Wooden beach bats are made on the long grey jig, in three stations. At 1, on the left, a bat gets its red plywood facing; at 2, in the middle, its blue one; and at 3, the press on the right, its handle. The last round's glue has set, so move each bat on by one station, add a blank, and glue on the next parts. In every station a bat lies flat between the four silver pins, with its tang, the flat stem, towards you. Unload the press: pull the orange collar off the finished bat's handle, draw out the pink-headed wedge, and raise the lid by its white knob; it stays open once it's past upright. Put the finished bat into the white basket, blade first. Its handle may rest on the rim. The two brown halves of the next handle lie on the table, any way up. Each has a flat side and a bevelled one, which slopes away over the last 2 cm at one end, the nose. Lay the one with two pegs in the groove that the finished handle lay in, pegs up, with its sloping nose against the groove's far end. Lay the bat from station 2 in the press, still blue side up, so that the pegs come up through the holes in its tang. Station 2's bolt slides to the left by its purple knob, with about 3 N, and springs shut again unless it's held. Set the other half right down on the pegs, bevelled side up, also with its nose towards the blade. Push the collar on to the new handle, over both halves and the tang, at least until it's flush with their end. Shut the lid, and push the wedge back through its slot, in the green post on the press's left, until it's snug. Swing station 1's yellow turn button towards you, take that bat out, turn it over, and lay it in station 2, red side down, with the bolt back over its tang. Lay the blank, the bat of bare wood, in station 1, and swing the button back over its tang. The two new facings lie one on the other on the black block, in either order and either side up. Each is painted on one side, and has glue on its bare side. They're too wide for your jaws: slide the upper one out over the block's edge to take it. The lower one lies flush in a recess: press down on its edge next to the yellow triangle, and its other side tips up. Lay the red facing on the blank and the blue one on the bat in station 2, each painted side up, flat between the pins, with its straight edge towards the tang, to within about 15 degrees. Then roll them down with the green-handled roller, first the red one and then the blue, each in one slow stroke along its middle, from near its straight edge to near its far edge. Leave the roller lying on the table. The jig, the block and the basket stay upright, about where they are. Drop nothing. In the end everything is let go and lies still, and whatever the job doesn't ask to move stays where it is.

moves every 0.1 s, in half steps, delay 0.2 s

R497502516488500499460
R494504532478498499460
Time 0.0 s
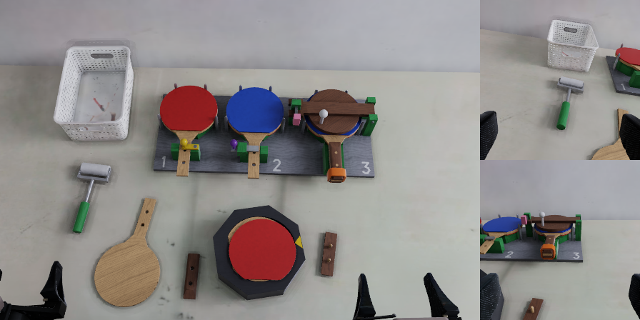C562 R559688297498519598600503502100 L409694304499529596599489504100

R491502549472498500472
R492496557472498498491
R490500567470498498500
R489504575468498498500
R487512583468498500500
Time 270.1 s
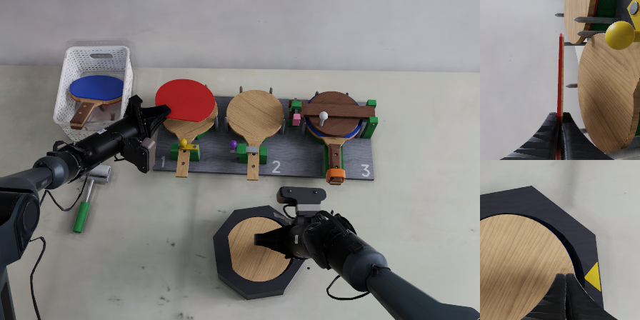C562 R521719322484594530599516502000 L461709391572522566484598485004

L500510500
L500518498
L500516498
L500516498
L500516498
L500518498
L498520498
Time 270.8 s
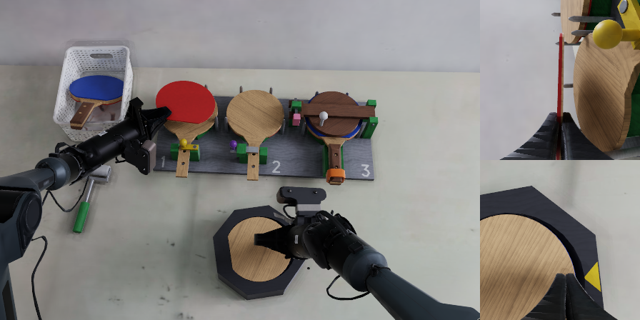C562 R521719322484594530599516502000 L461711391572521566484598485004

L498520498
L500518498
L500512498
L500506498
hold
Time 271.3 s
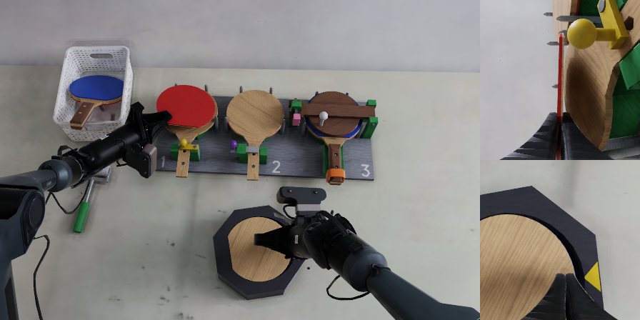C562 R521719322484594530599516502000 L460715391572522566484598485004

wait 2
L506502502
L510504505
L515504507
L513502507
L510502503
L508502501
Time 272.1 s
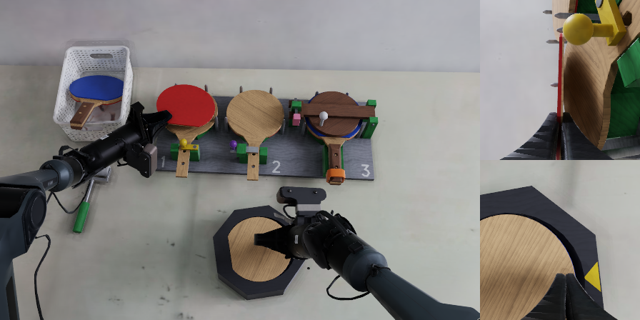C562 R521719322484594530599516502000 L460716392572521566485598486004

L506504502
L506504502
L506504502
L506504500
L504502500
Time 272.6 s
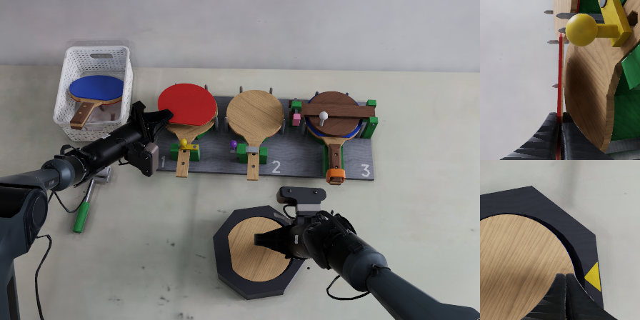C562 R521719322484594530599516502000 L461716393572521566485598486004

hold
hold
hold
L500500500500500502534
L500500500500500502534
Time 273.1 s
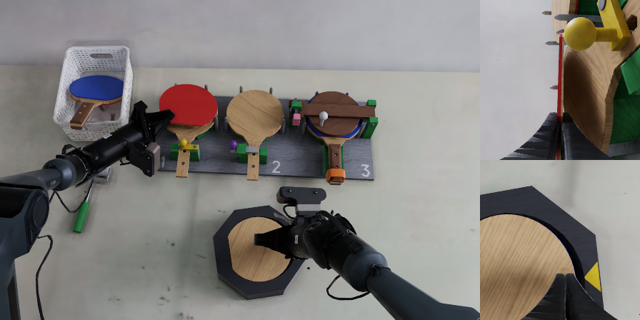C562 R521719322484594530599516502000 L462716393572522566484598485004

L500500500502500500525
L500500500502500500506
hold
hold
hold
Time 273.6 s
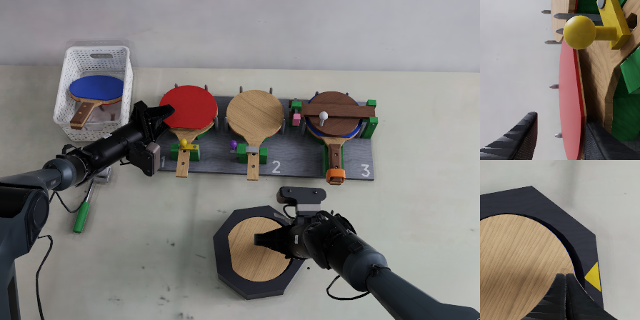C562 R521719322484594530599516502000 L461716393571522567484598485036

L487498489
L475498480
L466494470
L462486468
L477468459
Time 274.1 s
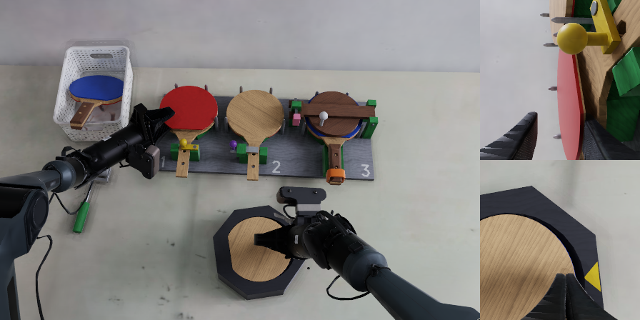C562 R521719322484594530599516502000 L461717392572522566484598485036

L495460450502500502500
L518464437502502506500
L531474428503502508500
L541484427503502508500
L543494427501502508500
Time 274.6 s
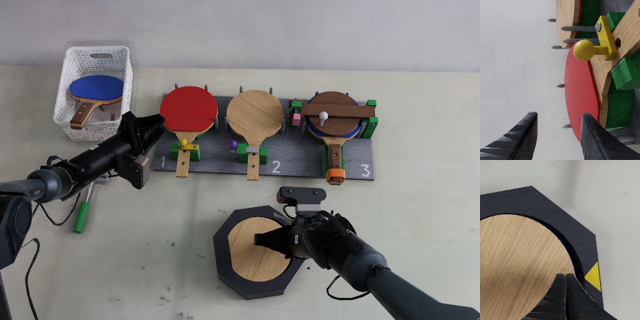C562 R521719322484594530599516502000 L457712384571522567484598486036

L543498425501500508500
L543500423501500510500
L530502442501500508500
L530502442501500508500
L532504438499502508500
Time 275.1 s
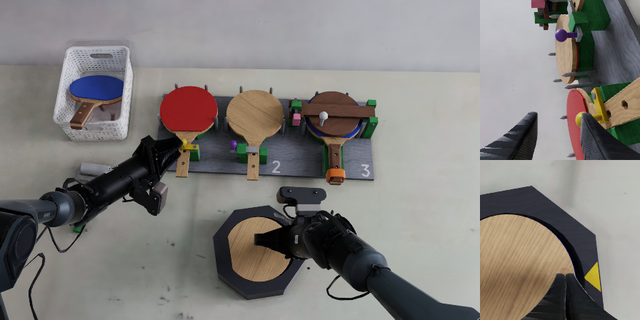C562 R521719322484594530599516502000 L467709369571524566479597487036

L539504425499502510500
L528504442499502508500
L526504440499500508500
L530504434501502508500
L535504422501502510500
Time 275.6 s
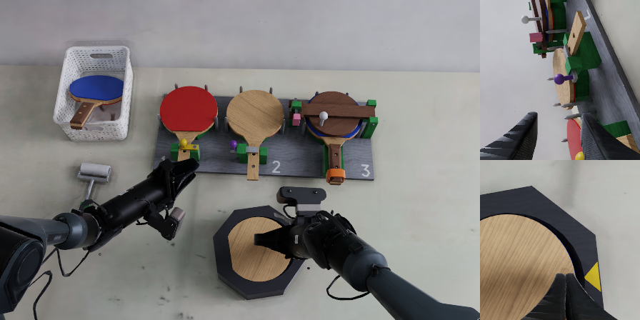C562 R521719322484594530599516502000 L476709356572527564474596489036

L526504438501502508500
L522502438501502508500
L524502432499502508500
L527504420499502510500
L520506437499502508500
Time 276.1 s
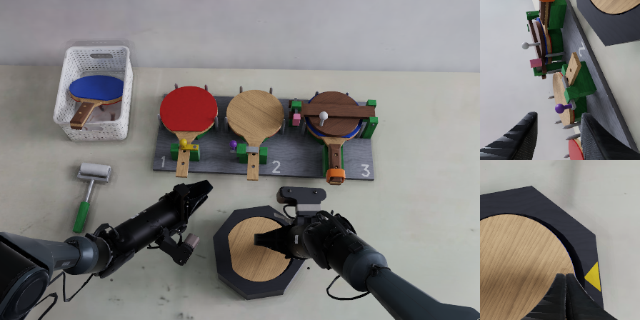C562 R521719322484594530599516502000 L483709343572529563469595491036

L518510437499502508500
L519512431499504510500
L521514422499504510500
L516512437499504510500
L509514447499502508500
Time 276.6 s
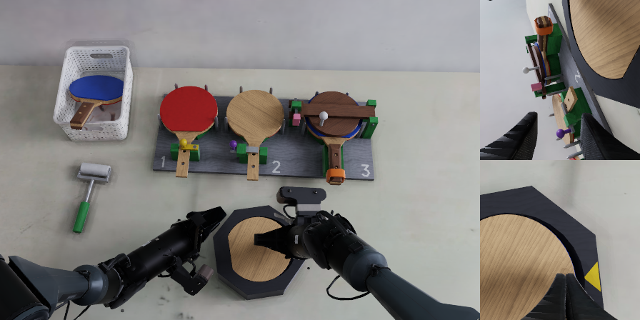C562 R521719322484594530599516502000 L489709331572532562465593492036

L505514454499502508500
L503516456501502508500
L503512462500502506500
L502510470
L500506476500502504500
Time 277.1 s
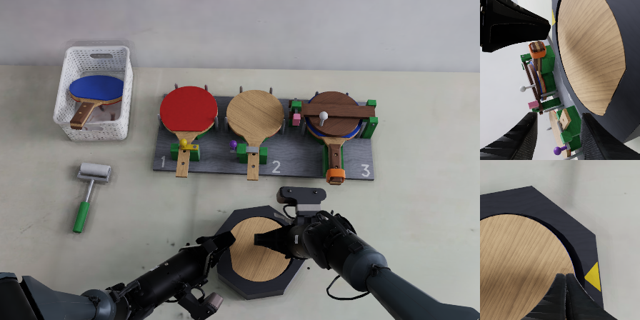C562 R521719322484594530599516502000 L493712319572536560460591493036

L499506478
L499508478
L499508478
L499506480500502504500
L497506484
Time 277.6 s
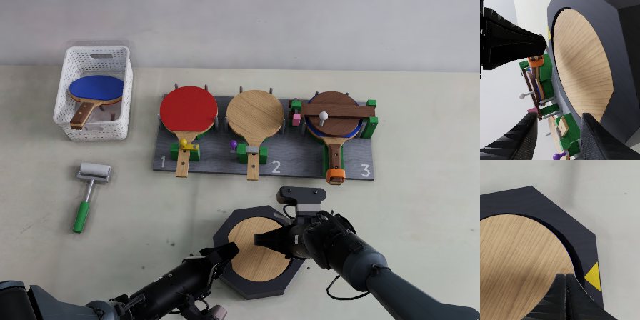C562 R521719322484594530599516502000 L494713315572537559459591494036

L493506490
L491506493
L492506495
L492504495
L494504494
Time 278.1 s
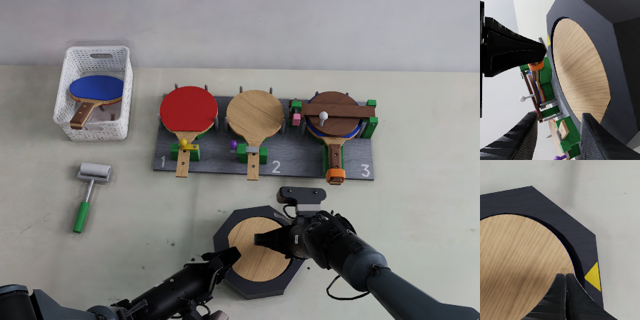C562 R521719322484594530599516502000 L495713313572537559458591495036

L496502496
hold
hold
hold
hold
